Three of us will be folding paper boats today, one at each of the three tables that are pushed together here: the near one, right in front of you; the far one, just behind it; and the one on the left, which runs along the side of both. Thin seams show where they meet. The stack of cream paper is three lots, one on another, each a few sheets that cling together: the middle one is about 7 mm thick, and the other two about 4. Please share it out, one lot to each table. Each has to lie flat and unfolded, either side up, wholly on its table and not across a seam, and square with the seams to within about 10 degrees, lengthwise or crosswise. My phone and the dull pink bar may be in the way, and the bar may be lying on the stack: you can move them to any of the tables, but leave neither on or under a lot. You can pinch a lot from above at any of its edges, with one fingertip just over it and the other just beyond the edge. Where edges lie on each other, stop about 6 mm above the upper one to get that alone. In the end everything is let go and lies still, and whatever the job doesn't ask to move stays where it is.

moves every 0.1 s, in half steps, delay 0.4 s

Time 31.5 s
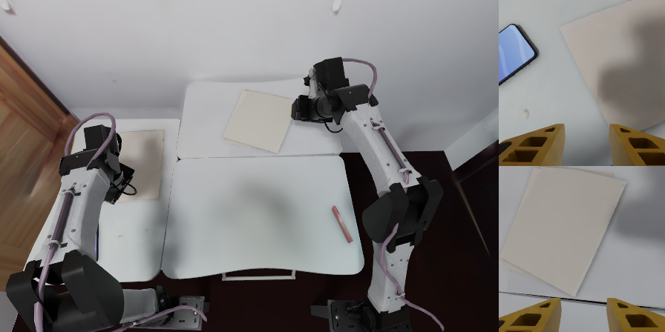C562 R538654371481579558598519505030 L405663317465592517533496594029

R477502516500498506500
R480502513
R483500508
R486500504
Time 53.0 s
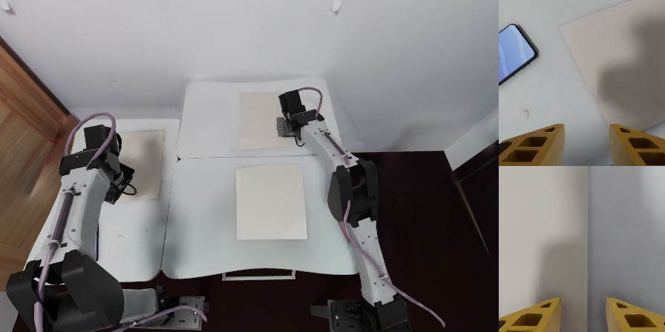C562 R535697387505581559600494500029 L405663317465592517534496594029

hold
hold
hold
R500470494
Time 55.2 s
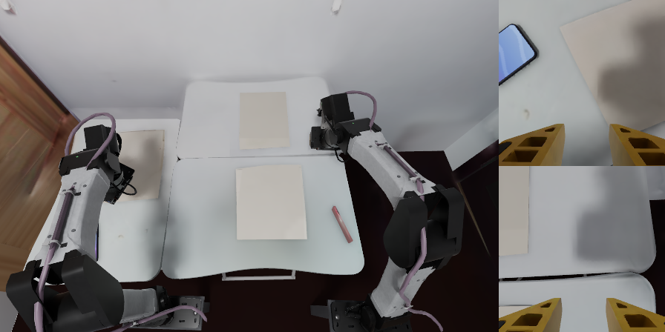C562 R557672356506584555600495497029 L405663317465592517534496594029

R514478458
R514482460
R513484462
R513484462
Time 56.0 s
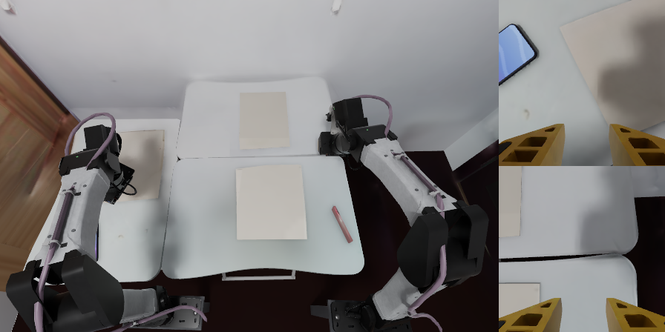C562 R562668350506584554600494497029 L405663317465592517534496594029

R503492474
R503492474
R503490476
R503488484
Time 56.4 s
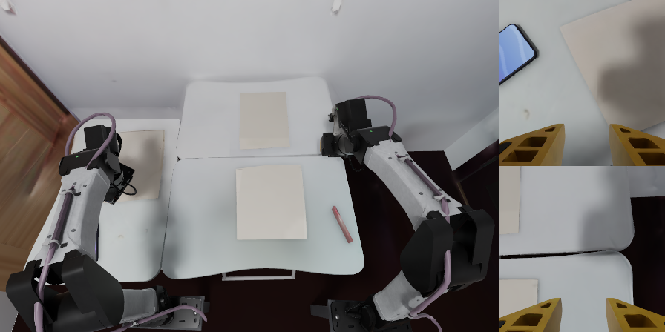C562 R562668348506584554600494497029 L405663317465592517534496594029

R503492490
R502500494
R501506496
R501504498
hold
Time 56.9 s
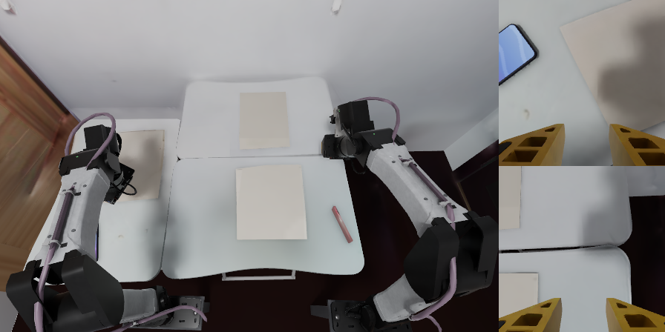C562 R563666346506583555600495498029 L405663317465592517534496594029

hold
hold
hold
hold
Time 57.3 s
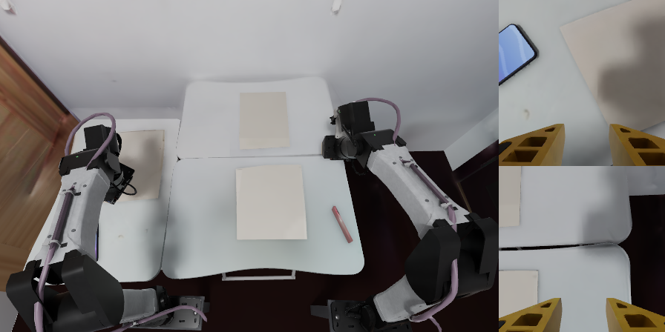C562 R563666346506584554600495498029 L405663317465592517534496594029

hold
hold
hold
hold
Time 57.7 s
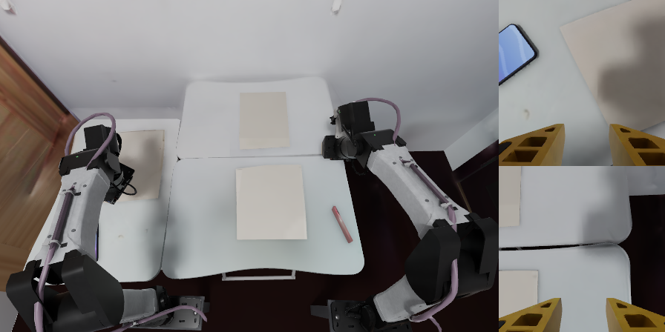C562 R563666346506584554600495498029 L405663317465592517534496594029

hold
hold
hold
hold
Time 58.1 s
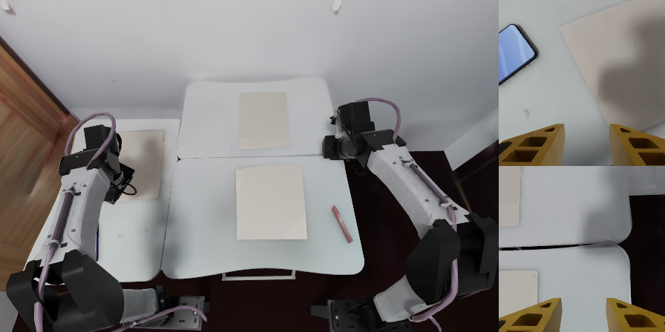C562 R563666346506584554600495498029 L405663317465592517534496594029

done
